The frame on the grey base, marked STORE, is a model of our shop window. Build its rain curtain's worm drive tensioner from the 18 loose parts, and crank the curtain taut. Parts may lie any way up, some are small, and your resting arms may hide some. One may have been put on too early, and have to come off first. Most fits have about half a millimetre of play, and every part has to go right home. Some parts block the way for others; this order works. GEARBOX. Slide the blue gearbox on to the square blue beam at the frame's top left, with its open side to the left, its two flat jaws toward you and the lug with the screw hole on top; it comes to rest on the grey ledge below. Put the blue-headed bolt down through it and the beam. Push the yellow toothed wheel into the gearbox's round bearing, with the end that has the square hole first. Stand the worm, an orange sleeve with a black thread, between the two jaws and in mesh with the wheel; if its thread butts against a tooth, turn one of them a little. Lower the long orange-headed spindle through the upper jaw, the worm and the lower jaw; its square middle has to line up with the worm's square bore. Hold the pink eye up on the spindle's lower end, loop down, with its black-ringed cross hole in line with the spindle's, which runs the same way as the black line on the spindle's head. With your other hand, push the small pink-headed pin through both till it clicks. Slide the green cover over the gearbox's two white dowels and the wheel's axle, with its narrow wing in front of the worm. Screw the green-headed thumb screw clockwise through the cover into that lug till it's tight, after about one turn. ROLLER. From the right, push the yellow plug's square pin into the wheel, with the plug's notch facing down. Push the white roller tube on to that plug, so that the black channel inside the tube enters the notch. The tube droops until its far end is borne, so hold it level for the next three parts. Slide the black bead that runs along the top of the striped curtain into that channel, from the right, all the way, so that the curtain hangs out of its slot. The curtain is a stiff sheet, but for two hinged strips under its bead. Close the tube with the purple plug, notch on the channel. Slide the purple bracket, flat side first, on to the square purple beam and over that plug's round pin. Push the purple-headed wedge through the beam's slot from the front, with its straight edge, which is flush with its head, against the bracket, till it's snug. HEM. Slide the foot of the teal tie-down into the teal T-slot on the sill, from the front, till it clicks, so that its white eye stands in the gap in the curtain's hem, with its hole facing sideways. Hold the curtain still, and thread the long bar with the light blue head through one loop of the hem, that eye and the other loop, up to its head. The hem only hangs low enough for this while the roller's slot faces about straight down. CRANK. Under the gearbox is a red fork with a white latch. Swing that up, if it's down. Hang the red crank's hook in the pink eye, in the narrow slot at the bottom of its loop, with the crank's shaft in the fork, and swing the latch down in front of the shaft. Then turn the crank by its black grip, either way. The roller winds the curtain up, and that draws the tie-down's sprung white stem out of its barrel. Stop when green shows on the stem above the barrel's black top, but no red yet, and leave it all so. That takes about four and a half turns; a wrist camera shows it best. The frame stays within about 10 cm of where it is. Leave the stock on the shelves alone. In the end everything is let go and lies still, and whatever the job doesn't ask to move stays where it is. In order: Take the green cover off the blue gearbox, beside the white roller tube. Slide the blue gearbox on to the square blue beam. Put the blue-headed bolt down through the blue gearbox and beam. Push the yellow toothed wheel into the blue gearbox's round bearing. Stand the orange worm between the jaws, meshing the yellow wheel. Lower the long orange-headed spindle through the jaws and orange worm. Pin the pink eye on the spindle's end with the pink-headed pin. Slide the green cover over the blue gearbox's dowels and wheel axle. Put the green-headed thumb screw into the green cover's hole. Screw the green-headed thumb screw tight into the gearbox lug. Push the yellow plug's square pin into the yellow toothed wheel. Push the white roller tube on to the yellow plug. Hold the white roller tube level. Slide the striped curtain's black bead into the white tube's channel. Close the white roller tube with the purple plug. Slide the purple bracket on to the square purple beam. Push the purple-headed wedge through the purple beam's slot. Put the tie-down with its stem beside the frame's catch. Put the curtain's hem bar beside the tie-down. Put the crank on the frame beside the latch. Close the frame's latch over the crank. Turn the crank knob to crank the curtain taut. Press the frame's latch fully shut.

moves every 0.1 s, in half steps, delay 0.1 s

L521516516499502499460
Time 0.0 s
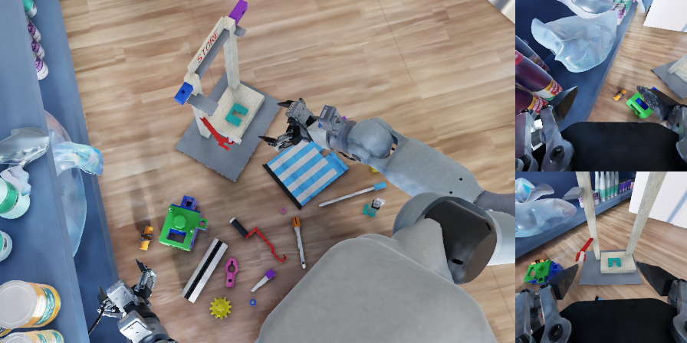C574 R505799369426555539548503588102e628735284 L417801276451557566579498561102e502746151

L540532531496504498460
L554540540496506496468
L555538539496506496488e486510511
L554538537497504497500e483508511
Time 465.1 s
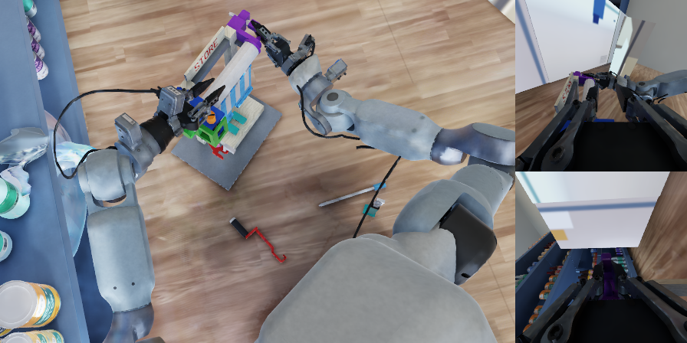C574 R496768421434498575500600503014e615731320 L482740367566522572575479438030e448745227

R496500501
R496500501
R494500500
R494500500
R494500500
R496500501
R496500501
R494500500
R494500500
R494500500
R496500501
R496500501
R494500500
R494500500
R496500501
R496500501
R494500500
R494500500
R496500501
R496500501
R494500500
R494500500
R496500501
R496500501
R494500500
R494500500
R496500501
R496500501
R494500500
R494500500
R496500501
R496500501
R494500500
R494500500
R496500501
R491500503
R490500504
R491500503
R493500501
R493500501
R493500501
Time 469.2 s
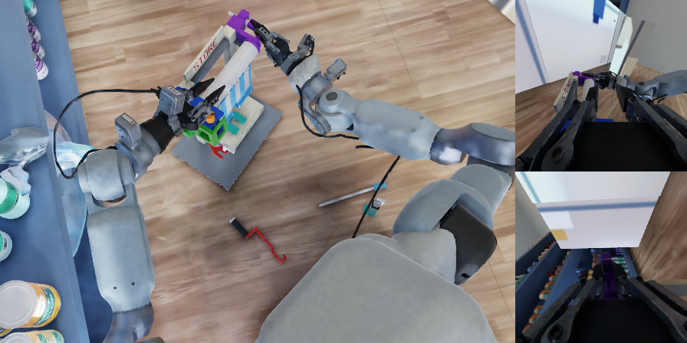C574 R496767421434498575500600503014e614732320 L482740367566522572575479438030e448745227

R493500501
R494500503
R494500503
R493500501
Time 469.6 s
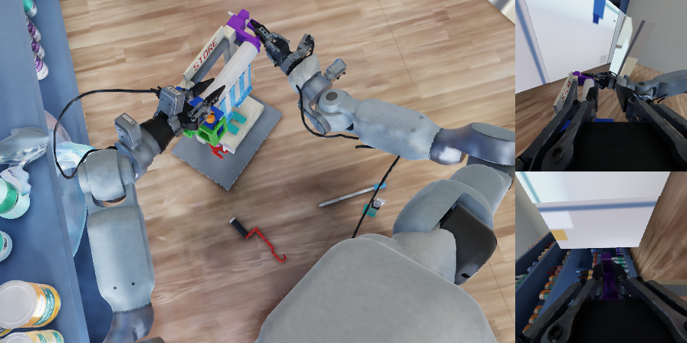C574 R496767421434498575500600503014e614732320 L482740367566522572575479438030e448745227

R494500500
R496500501
R496500501
R494500500
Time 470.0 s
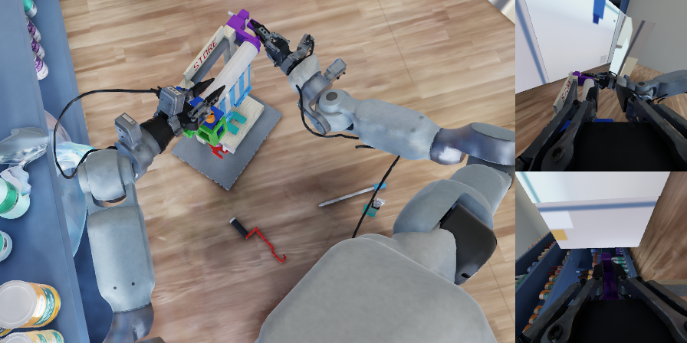C574 R496767421434498575500600503014e614732320 L482740367566522572575479438030e448745227

R494500500
R496500501
R496500501
R494500500
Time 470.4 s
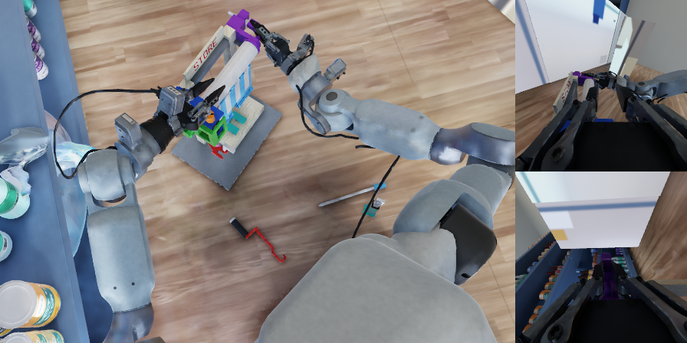C574 R496767421434498575500600503014e614732320 L482740367566522572575479438030e448745227

R494500500
R496500501
R496500501
R494500500
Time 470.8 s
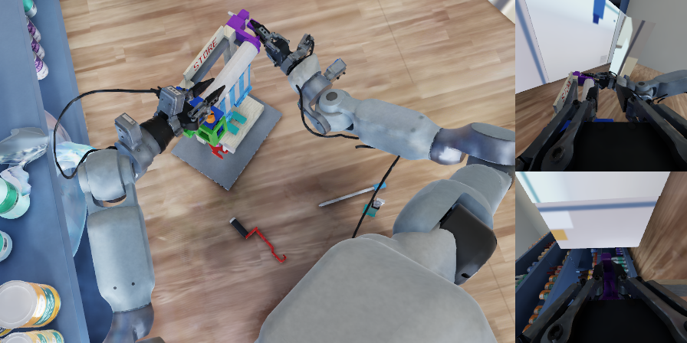C574 R496767421434498575500600503014e614732320 L482740367566522572575479438030e448745227

R494500500
R496500501
R496500501
R494500500
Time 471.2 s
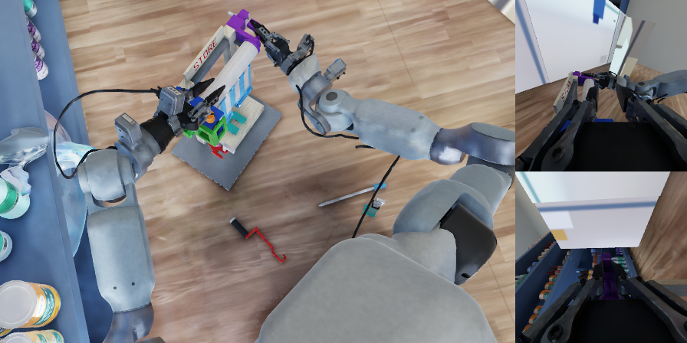C574 R496767421434498575500600503014e614732320 L482740367566522572575479438030e448745227

R494500500
R496500501
R496500501
R494500500
